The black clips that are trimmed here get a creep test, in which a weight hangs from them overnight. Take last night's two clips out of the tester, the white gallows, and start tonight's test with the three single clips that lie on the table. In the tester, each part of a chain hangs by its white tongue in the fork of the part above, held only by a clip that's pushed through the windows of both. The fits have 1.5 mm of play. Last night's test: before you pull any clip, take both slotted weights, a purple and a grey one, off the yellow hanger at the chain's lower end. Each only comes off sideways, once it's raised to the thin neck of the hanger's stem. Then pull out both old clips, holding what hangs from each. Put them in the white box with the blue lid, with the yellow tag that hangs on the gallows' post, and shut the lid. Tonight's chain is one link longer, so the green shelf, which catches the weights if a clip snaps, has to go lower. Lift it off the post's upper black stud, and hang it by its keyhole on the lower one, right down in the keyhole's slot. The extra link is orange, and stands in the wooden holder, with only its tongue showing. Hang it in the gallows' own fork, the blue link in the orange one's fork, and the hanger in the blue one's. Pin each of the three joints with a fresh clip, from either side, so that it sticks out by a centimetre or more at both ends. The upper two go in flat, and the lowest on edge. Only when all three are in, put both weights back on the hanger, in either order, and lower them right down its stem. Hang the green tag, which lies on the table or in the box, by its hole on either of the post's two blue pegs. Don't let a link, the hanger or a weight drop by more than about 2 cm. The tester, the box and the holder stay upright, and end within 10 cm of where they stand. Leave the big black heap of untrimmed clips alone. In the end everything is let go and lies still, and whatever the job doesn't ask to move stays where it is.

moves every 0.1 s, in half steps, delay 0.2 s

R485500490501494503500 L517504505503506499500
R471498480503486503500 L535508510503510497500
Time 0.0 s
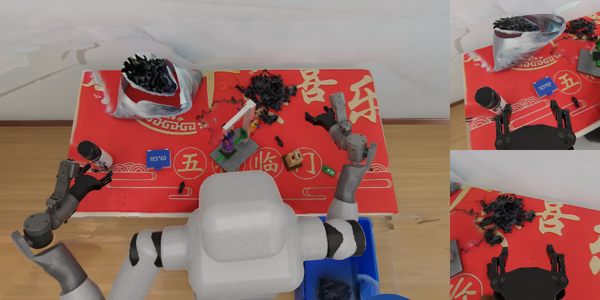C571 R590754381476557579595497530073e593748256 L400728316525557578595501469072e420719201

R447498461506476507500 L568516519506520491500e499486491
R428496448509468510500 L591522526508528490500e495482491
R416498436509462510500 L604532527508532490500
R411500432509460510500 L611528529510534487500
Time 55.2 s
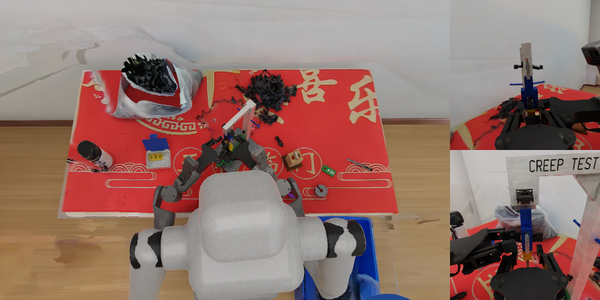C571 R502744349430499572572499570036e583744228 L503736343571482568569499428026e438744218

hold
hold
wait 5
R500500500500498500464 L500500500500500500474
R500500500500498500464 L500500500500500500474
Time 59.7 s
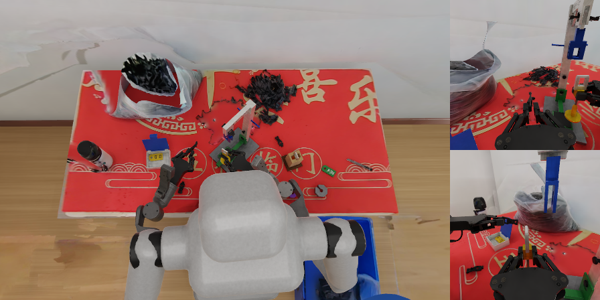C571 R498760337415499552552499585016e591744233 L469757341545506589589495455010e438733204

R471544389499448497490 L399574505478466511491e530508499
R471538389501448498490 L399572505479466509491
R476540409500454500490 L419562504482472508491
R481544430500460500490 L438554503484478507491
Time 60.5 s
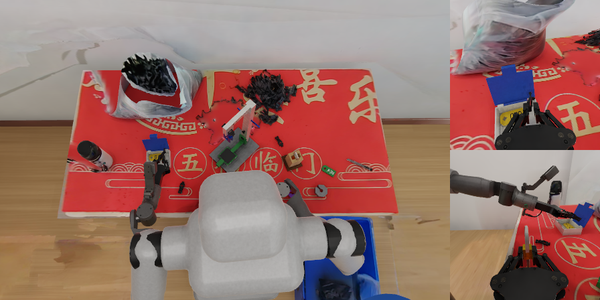C571 R488776301400500495495499600016e598745246 L437781343508533594600499491010e444735204

R498510499 L498506499
R498508499 L500504500
R496502499
R499502497
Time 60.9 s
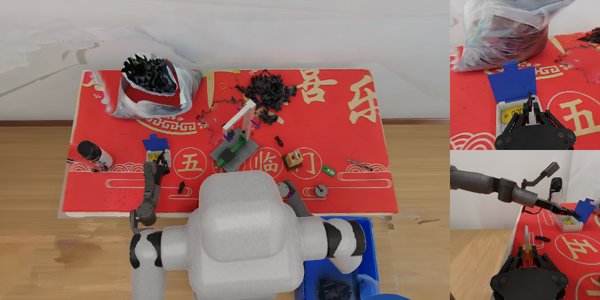C571 R488780301400500495495500600016e596746247 L437782343508534594600499492010e444736205

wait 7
R500502500500500500530 L498510499
R500502500500500500530 L498520499
R500500500500500500524 L500528500
R499496502500500500506 L501532498
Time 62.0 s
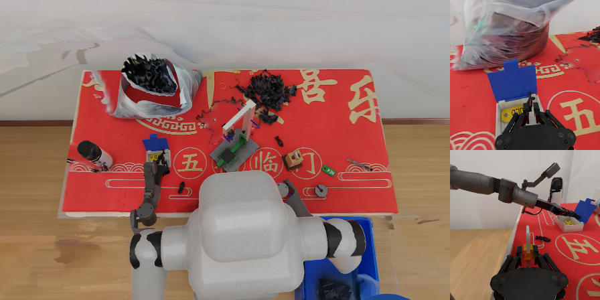C571 R488780301400500494494499600029e596746247 L436784343507534594600499493010e445736205

R499496502 L501526498
R499496502 L502518501
R514496503 L502508501
R528496505
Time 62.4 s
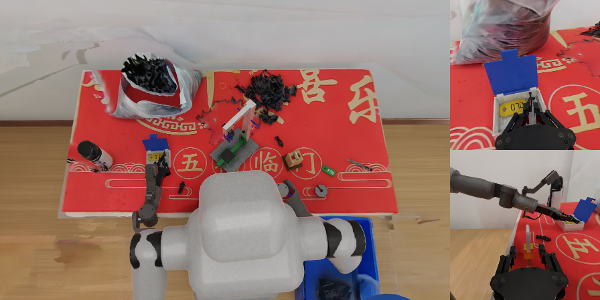C571 R488780301400500494494500600044e596746247 L436790343507534594600499493010e445737206

R543498506
R549498507
R539498505
R525498503
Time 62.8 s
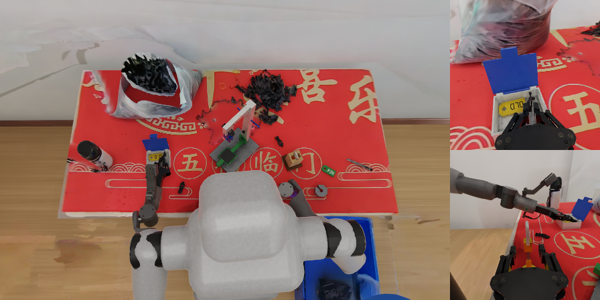C571 R494780302400500494494500600044e599744247 L436790343507534594600499493010e445737207

R512498503
R506498502e510496506
Re510496506
hold
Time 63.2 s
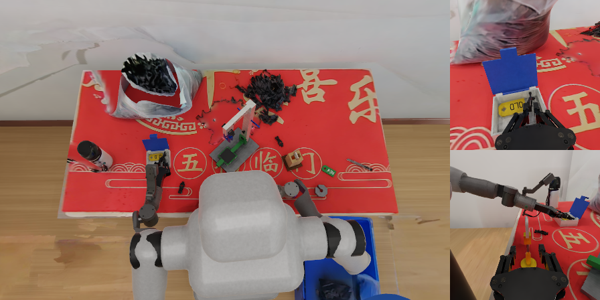C571 R498780302400500494494500600044e602743247 L436790343507534594600499493010e445737207

R501496503
R500496504
R500496504
R500496504
R501498503
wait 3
R503484510501506503488 L500500500500498500526
R505472519502512505488 L500500500500498500526
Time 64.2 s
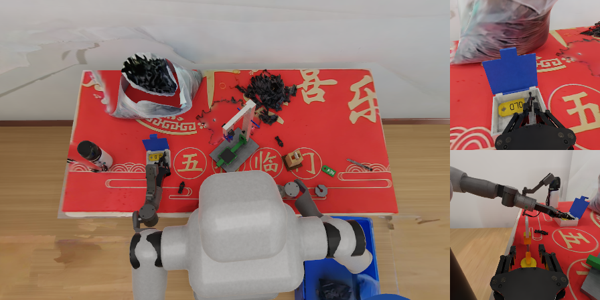C571 R498780302400500494494500600044e603742247 L436790343507534594600499493010e445737207

R513446531504522510492 L500498500499500502521
R520426541506530513500 L499498502501500503505
R524412546505536515500 L499482502
R526404549507538516500 L499470502500500500500
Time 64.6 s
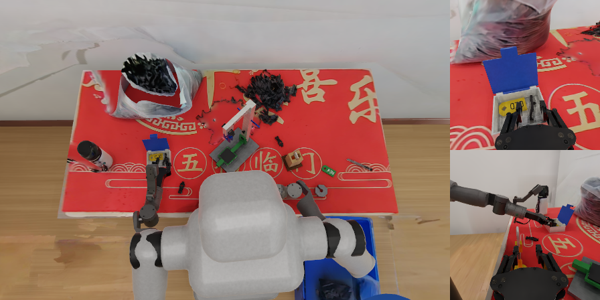C571 R500772308400495506506498600033e604741243 L436790343507534594600500493034e445737206

R527402552507538516500 L503452503503504499500
R527402552506538517500 L507442503505506498500
R527402550504538517500 L534432501513514494500
R530402549504538517500 L561424499520520493500
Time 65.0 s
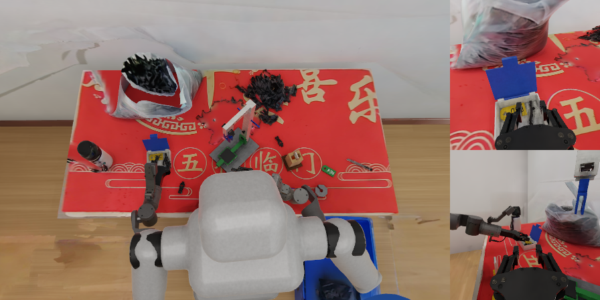C571 R506752319407483533534495594033e605737233 L437784343508533594600499492034e445736205

R531402547507536516500 L579422497523524490500
R531404547507536516500e449500456 L590422495524528488500
R520422542506530513500e444506467 L593424494526528489500
R510440539502526512500 L594424497526528489500
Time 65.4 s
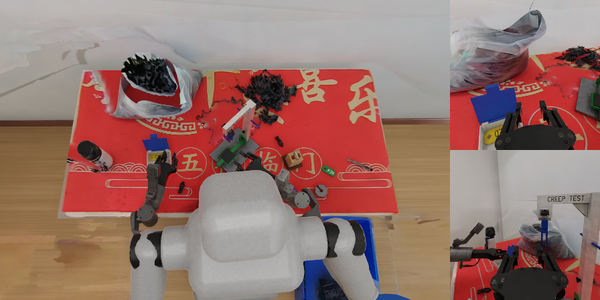C571 R512733330422471555558497581033e599735224 L450768343524518595597494477034e444733203

R504464527501516507500 L594422497524528488500
R497476518502510505500 L592416496526528489500
R498490510 L589416493526528489500
R499494504 L590416491527528487500
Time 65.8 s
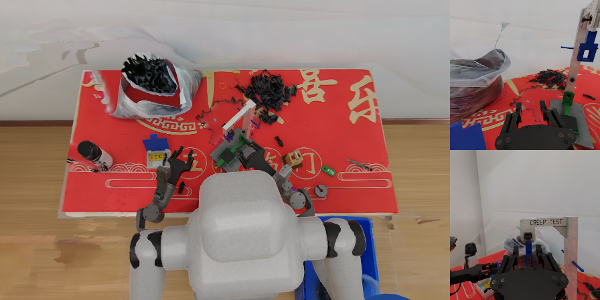C571 R514722336433466566571499571033e591737220 L469753342543498590590492457034e442734203

L590418491529528488500
L589420493529528488500
L574436498521524491500
L561452503516518493500
